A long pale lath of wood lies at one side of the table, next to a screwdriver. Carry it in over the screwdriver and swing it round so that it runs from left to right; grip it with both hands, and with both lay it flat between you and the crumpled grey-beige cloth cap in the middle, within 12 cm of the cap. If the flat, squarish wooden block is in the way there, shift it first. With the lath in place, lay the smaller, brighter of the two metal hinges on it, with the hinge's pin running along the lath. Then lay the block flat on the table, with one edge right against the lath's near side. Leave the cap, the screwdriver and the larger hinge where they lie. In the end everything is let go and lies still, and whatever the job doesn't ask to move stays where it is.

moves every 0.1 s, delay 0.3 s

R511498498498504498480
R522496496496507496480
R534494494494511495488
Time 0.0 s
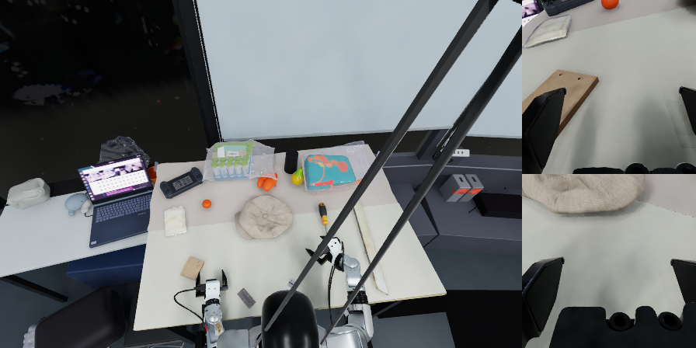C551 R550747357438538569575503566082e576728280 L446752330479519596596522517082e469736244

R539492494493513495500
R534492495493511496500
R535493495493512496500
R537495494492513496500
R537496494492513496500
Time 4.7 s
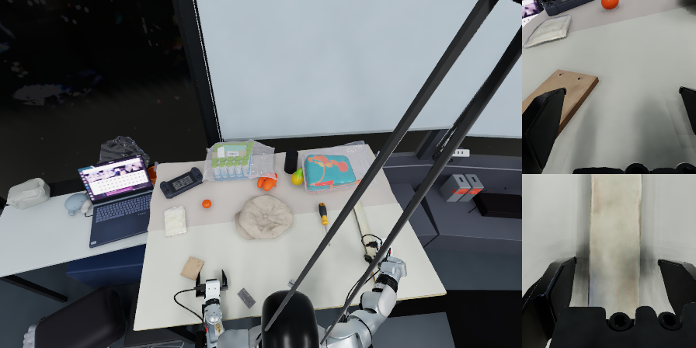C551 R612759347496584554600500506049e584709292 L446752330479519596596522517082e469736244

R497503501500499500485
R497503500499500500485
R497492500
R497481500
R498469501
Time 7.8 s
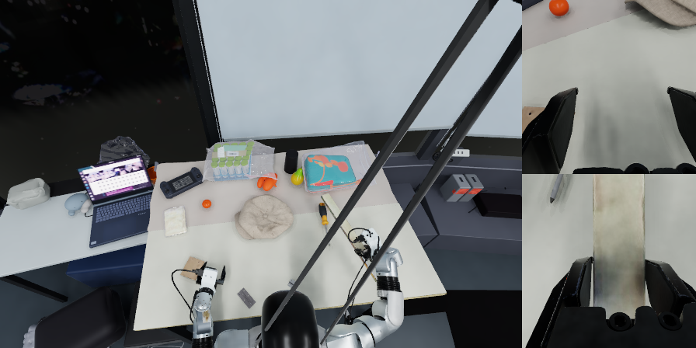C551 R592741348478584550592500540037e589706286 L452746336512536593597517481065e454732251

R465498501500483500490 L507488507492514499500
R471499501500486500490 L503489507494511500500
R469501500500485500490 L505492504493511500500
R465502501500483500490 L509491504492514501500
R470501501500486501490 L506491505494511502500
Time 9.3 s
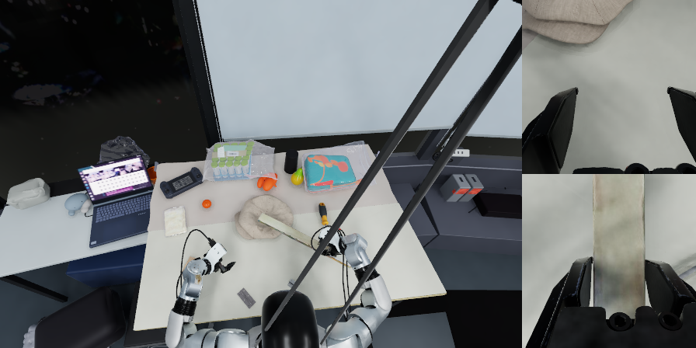C551 R554739347451584525546501589037e583706295 L467737341557563553564506424065e438714274

R467508500499484501490 L509497503495514506500
R471505501500487501490 L506495505497511505500
R472508501500486500490 L505499504496511506500
R470510501500485499490 L506500505497513506500
R471508501500486500490 L505498506498511505500
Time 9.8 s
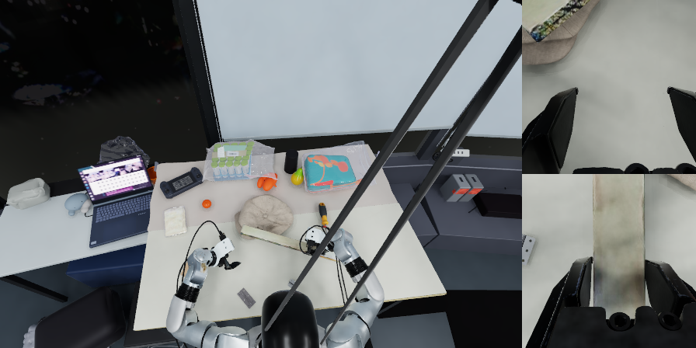C551 R540740347446583512523501597037e578705301 L474736341563570533544503410065e439709282

R476509501500488499490 L504501505498509505500
R478510502501489500490e485496511 L503500506499508505500
R475510501501488500490e483495511 L504499508500509505500
R480509500500491501490 L502499507500507504500
R485506499499494501490 L500497506500504502500
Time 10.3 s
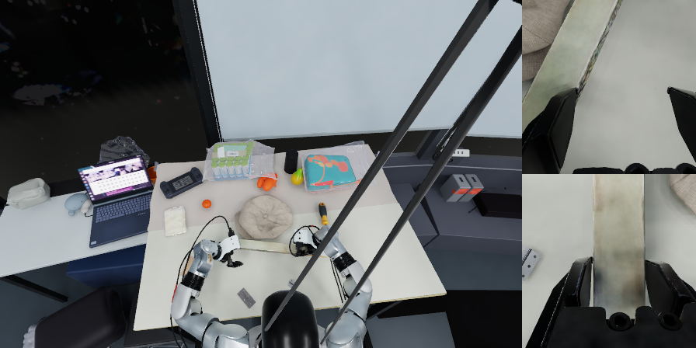C551 R529744347445584502504500600037e572705305 L478737341562576517527500404065e441707289

R487503500500495501490 L500495506501503502500
R487502501500495501490 L500494507502503502500e501489506
R486503500500494501490 L501494508502503502500e501488507
R489503501500495500490 L500495506501502501500
R489503500500495500490 L502495506501502500500
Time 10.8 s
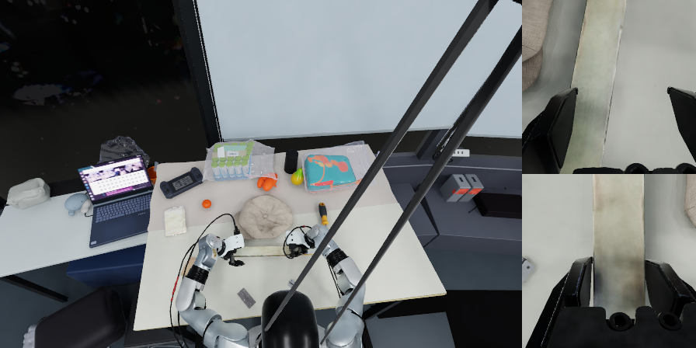C551 R524746347445583497495500600037e567705308 L479739342559580509517498402065e444706293

R488502500501495500490 L502494506502503500500
R489502500501496500490e492495505 L502493507502502500500
R492501501e495494504 L500492507
R494500500 L499492507
R495500500 L498491507503499499500
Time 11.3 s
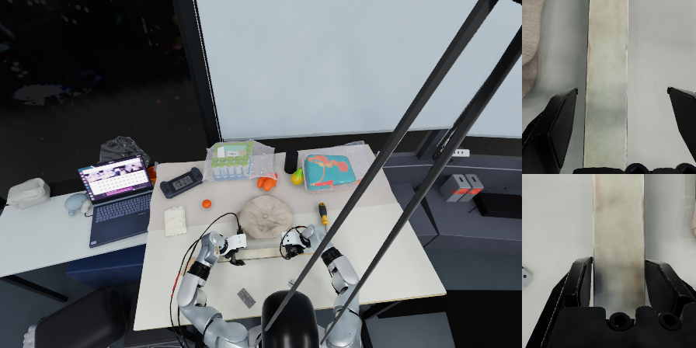C551 R521748347446584493488500599037e563705309 L480740342558581504512497401065e444704295

R495498500 L498491508503499499500
R495498500 L499491508503499499500
R496498500 L499493506
R497499500 L499495503e498494500
R498499500 L499497502
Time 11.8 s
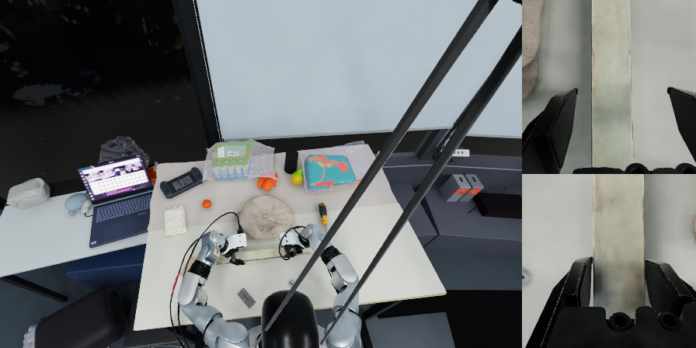C551 R520748347446584493487500599037e563703310 L480739343558581505512497401065e445703296

hold
hold
hold
hold
hold
